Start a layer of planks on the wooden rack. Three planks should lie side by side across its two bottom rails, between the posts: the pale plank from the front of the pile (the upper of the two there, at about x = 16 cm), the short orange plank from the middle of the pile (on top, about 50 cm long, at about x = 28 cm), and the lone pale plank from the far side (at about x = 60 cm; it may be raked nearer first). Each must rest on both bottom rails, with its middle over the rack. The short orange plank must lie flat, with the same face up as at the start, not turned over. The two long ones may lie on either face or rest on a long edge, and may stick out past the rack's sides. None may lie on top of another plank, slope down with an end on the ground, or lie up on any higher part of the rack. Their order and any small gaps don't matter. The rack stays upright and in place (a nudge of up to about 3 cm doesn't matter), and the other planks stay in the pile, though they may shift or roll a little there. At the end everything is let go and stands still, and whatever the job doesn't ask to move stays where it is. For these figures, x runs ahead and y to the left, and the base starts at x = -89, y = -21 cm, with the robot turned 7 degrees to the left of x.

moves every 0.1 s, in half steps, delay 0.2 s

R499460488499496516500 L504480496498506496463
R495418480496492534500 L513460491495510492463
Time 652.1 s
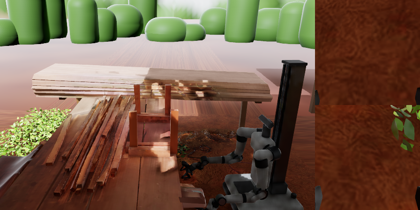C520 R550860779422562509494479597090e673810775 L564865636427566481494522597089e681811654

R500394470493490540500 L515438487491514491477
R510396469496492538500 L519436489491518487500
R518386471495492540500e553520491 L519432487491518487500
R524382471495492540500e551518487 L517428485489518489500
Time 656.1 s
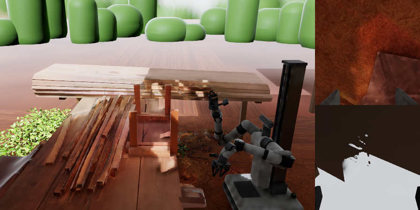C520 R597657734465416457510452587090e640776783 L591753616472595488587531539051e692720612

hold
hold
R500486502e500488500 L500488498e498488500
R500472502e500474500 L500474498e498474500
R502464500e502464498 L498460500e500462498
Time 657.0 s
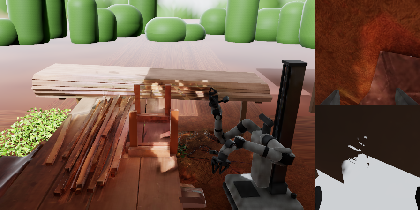C520 R597649734466416457510452587090e639769783 L590746615471595487587532539051e692714613

R500458500e510456497 L502454502e499450490
R498458500e508456497 L506462502e501450492
R502458498e510458497 L502458500e499452490
R498458500e510456497 L502454500e499448490
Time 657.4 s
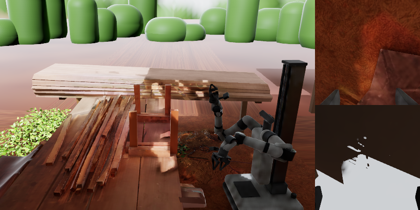C520 R598643734467416457510452587090e639762783 L591739615471595487587531539051e692707613

R498458500e510456497 L506462500e501448490
R498458500e508458497 L506462500e500450494
R504460498e508458497 L502458500e499452492
R502458498e510456497 L500454502e499450492
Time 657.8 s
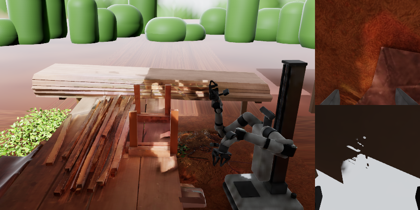C520 R597635734466416457510452587090e639755783 L591732615472595487587531539051e692700613

R498458500e508456497 L504464502e499450492
R502460498e508458495 L502458500e499452490
R500458500e510456495 L502452502e499448490
R498458500e508456497 L506464502e501448492
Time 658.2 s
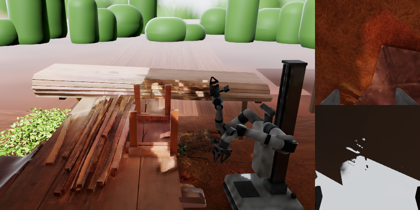C520 R597628734466416457510452587090e639749783 L590724615470595487586532539051e692693613

R502458498e506456496 L504464500e500450494
R504458498e508458497 L502456500e499454492
R502458498e508456497 L500452502e499450492
R500458498e508456497 L506466502e498450494
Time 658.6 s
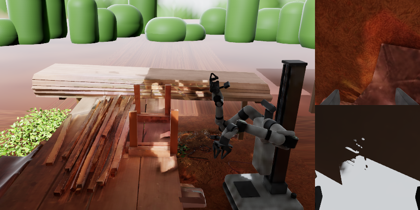C520 R597621734466416457510452587090e639741783 L590717615470595487586533538051e692686613

R504460498e508458495 L502460502e499454492
R502458498e508456495 L500450502e499450490
R498458500e508456497 L504462502e499450492
R502458498e508458497 L502460500e499452490
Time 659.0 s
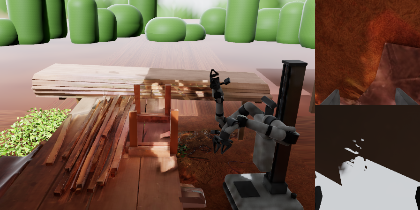C520 R597615734466416457510452587090e639734783 L591711615471595487587531538051e692680613

R500458500e510456495 L502452500e499448490
R500458500e508456497 L506462500e501448492
R502458498e506456496 L506464500e500450494
R504458498e506458496 L502456502e499452492
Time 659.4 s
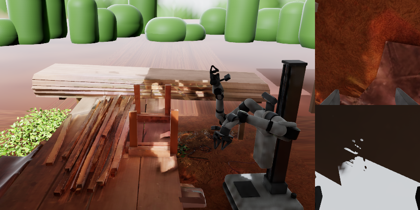C520 R597608734465416457510452587090e639728783 L590704615471595487587532538051e692673612

R502458498e508456497 L500454502e499450492
R500458498e508456497 L504464502e498450494
R502460498e508458495 L502458500e499454492
R502458498e508456495 L500450500e499450490
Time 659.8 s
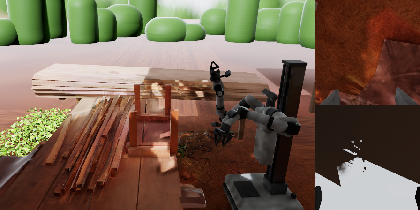C520 R597601734466416457510452587090e639721783 L591698615472595488587531539051e692666613

R498458500e508456497 L506464502e499450492
R502458498e508458497 L502460500e499452492
R500458500e510456495 L500452500e499448490
R498458500e508456497 L504462500e499448492
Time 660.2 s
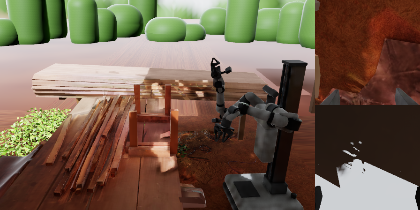C520 R597593734466416457510452587090e639714783 L590689615470595487586532539051e692659613

R502458498e506456496 L506462500e500450494
R504458496e508458497 L502456500e501452492
R502458498e508456497 L500454500e499450492
R498458500e508458497 L504464502e498450494
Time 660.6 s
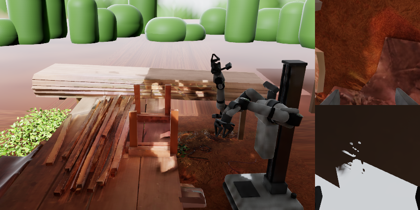C520 R597586734466416457510452587090e639706783 L590682615470595487586532538051e692651613

R502460498e508460495 L502458500e499454492
R500458498e510456497 L500450500e499450490
R498458500e508456497 L506464502e501450492
R502460498e508458495 L502460500e499452492
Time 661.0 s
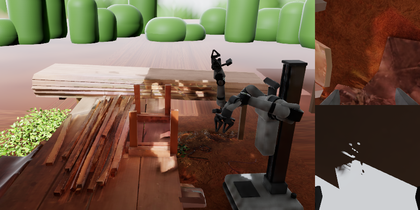C520 R597580734466416457510452587090e639700783 L590676615471595487587532539051e691645613

R500458500e510456495 L500454500e499448490
R498458500e510456497 L504462500e499448492
R502458498e506456496 L504462502e500450494
R504458498e508458497 L502456502e501452492
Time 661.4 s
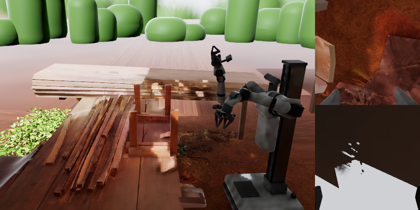C520 R596573734465416457510452587090e639693783 L590670615471595487587531538051e691638612

R502458498e508456497 L500452502e499450492
R500458498e508456497 L504462500e501450492
R502460498e508460495 L502460500e499454490
R502458498e508456495 L500452500e499450490
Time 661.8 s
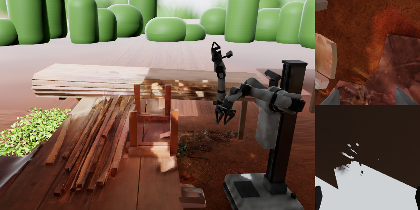C520 R597566734466416457510452587090e639686783 L591663615472595487587531539051e692631613

R498458500e508456497 L506464502e501450492
R502460498e508458497 L502460500e499452490
R500470500e510468497 L502464500e499460490
R498484500e508482497 L506488500e501474492
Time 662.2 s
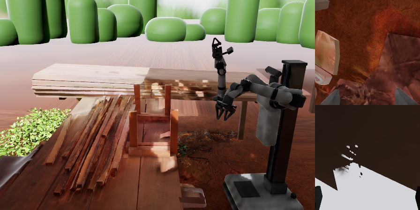C520 R597559734466416457510452587090e639680783 L590656615471595487587532539051e692625613

Re508494497 L504500500e499488492
Re508498497 L504504502e499492492
Re508500497 L504504502e499492492
Re508500495 L504504500e501492492
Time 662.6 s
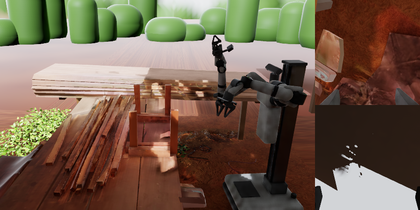C520 R597556734466416457510452587090e639676783 L590652615471595487587532538051e692621613

L504502500
hold
hold
R504498498
hold
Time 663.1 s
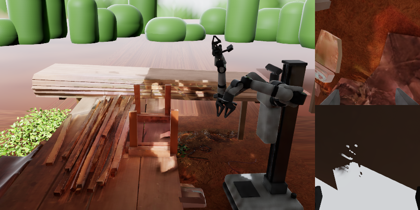C520 R597557734466416457510452587090e639676783 L591653615471595487587531539051e692621613

hold
hold
hold
R500484500e500484498 L500484502e498484500
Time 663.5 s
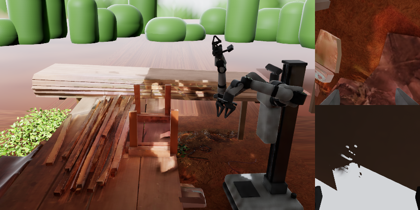C520 R597557734466416458510452587090e639676783 L591653615472595488587531539051e692620613

R500470500e500470500 L500470500e498470500
R500460498e500460498 L494450500e498462498
R498454500e502454498 L494446500e498454496
R498456500e504454498 L496450500e496456494
R496456500e506452498 L496448500e497454492
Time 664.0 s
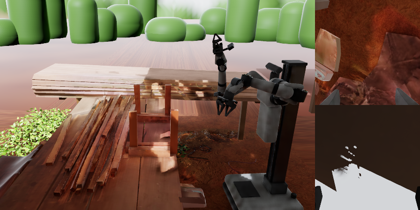C520 R598551734467416457511452587090e639672783 L591649615472595488587530540051e692616613

R494456502e504452498 L498454500e498452494
R498456500e506454498 L496454498e496454494
R496454502e506452498 L494448500e497452492
R494454502e506452498 L498452502e498452494
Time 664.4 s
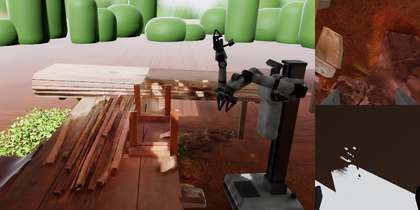C520 R598544734466416457510452587090e639665783 L591641615472595488587531540051e692610614

R498456500e506454498 L496450500e497454492
R496456502e508452499 L496446500e497450492
R496456502e506452498 L498456498e499450492
R496456502e506454498 L496452498e497454492
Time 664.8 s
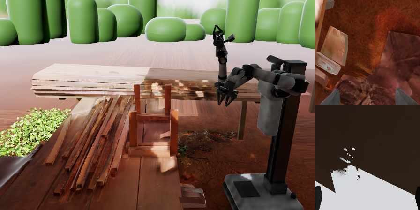C520 R598538734466416457510452587090e639659783 L591635616472595488587531539051e692604614

R496454502e508452499 L494444500e497450490
R496454502e506452498 L498454500e499450492
R496458502e506456498 L500460496e498454494
R500472500e506472498 L496466498e499472492
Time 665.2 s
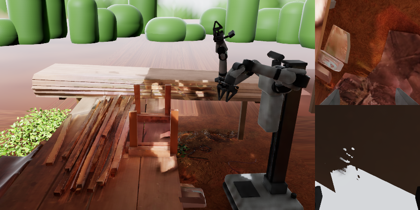C520 R597531734466416458510452587090e639651783 L591628616473595488587530539051e692596613

R498484500e506482498 L496478500e497482492
R496496502e506492498 L498496500e496492494
R496500502e506496498 L498496500e498494494
R496500502e506496498 L498496500e498494494
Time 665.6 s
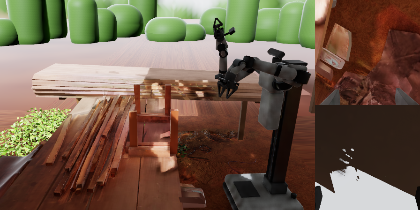C520 R598527734466416457510452587090e639648783 L591624615472595488587531539051e692592613

L498496500
L498496500
L498496498
L498496498
L500496500
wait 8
B505501497
B510501495
B515502493
B518502493
B519503493
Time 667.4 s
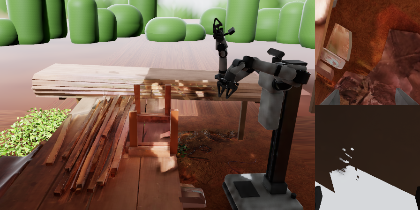C520 R596527734466416458510452587090e638648783 L590624616472595488587531539051e691592613

B519503493
B519503493
B519503492
B519503492
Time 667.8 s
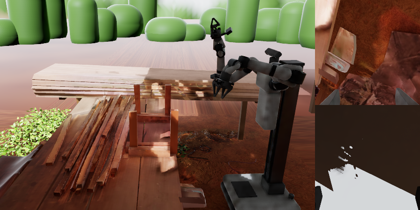C520 R591527736465416458512452587090e634648784 L582624617471595488587531537051e683592613

B519503492
B519503493
B519503493
B519502493
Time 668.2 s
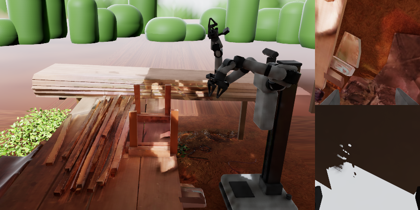C520 R587527737464416459513452587090e630648784 L576624618471595489588531536051e677592612

B519502492
B519502492
B519503492
B519503493
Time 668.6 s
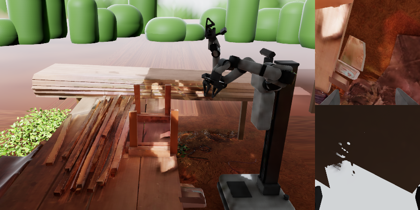C520 R583527738464416459515452586090e627648784 L570624619471595489589531535051e671592612

B519503493
B519503493
B519503493
B519503492
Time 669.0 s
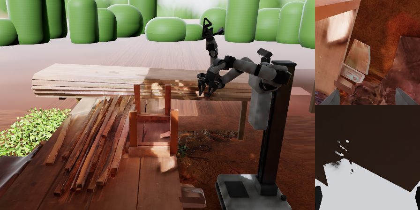C520 R578527739463416460516452586090e622648785 L563624621471595490589531533051e663592612

B519503492
B519503492
B519503493
B519503493
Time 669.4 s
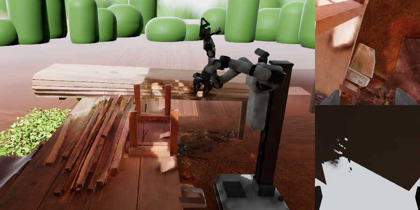C520 R573527740462416461518452586090e619648786 L556624623471595490590531531051e657592612

B519503493
B519503493
B519503492
B519503492
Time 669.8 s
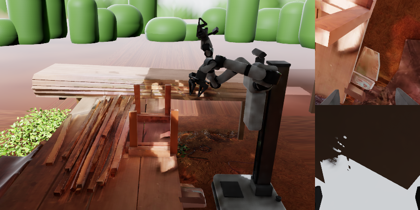C520 R569527742462416461519452586090e615648786 L551624624470595490590531530051e651592612

B519503492
B519503493
B519503493
B519503493
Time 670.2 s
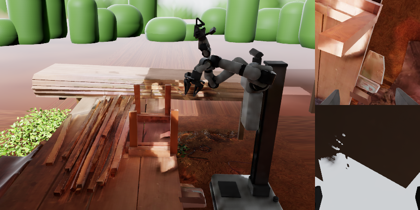C520 R565527743461416462520452585090e612648787 L544624626470595491591531529051e644592612

B519503493
B519503492
B519503492
B519502492
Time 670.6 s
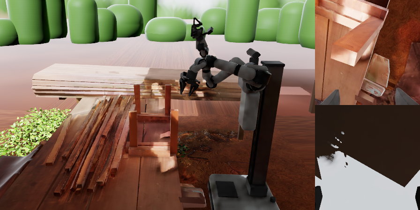C520 R560527744460416463522452585090e608648787 L538624627470595491591531527051e638592612

B519502493
B519502493
B519502493
B519502493
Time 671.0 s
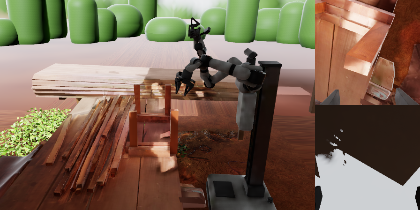C520 R556527746460416463523452585090e604648788 L531624629470595492592531526051e631592612

B519502492
B519502492
B519501492
B519501492
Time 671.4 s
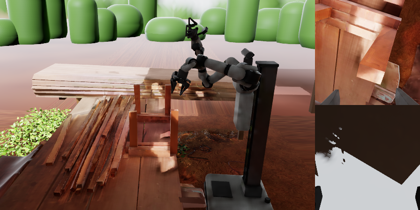C520 R551527748459416464525452584090e600648789 L524624632470595492592531524051e624592613

B519501493
B519501493
B519502493
B519502493
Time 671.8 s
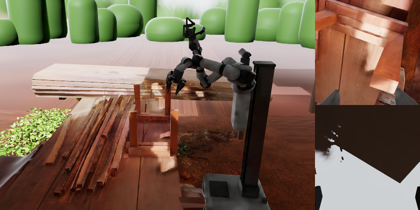C520 R546527749458416465526452584090e596648790 L518624634470595493592531522051e617592613

B519502492
B520501492
B520501492
B520501493
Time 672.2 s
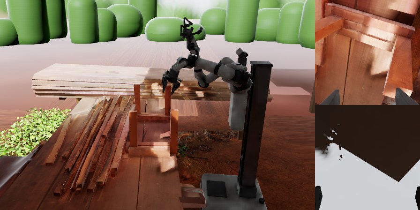C520 R543527751458416465527452583090e593648791 L512624636470595493593531521051e611592614

B519501493
B519502493
B519502493
B519502492
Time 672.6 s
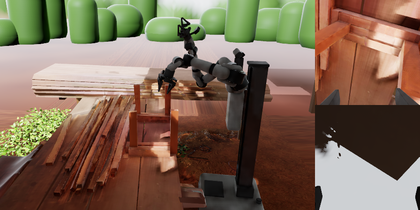C520 R538527753457416466529452583090e589648792 L506624638470595494593531519051e604592614

B519501492
B519501492
B519501493
B519501493
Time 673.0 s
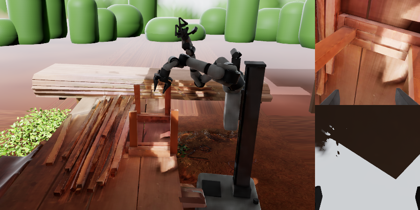C520 R534527755457416467530452582090e586648793 L500624641469595494593531518051e598592615

B520502493
B520502492
B520502492
B519502493
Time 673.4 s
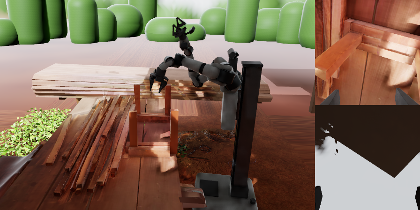C520 R530527757456416467531452582090e582648794 L494624643469595495594531516051e591592616

B519501493
B519501493
B519501492
B519501492
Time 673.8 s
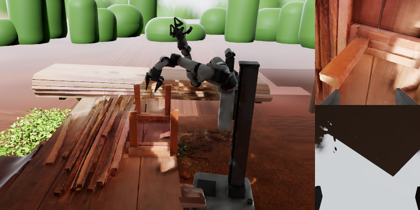C520 R525527759456416468533452581090e578648795 L487624646469595496594531515051e584592617

B519502492
B519502493
B519502493
B520501493
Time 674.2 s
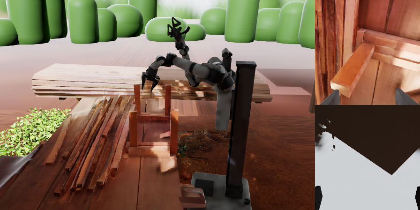C520 R521527761455416469534452581090e574648797 L481624649469595496594531513051e577592619

B520501493
B520501492
B519501492
B519502492
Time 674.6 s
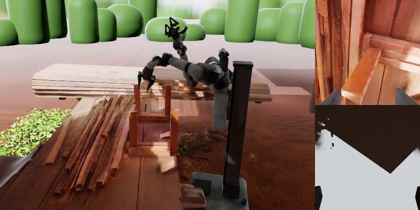C520 R516527764455416470535452580090e571648798 L475624652469595497594531512051e571592620

B519502493
B519502493
B519502493
B519501493
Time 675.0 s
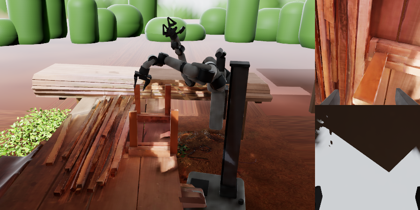C520 R512527766454416470537452580090e567648799 L469624655469595497595531510051e564592621

B519501492
B519501492
B520502492
B520502493
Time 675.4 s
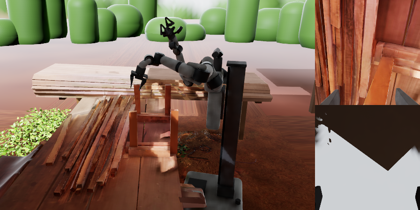C520 R509527768454416471538452579090e564648801 L464624658469595498595531509051e559592623

B520502493
B519502493
B519501493
B519501493
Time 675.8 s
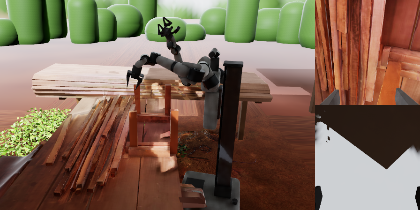C520 R505527770453416472539452578090e560648802 L458624661469595498595531507051e552592624

B519501492
B519501492
B519502492
B519502493
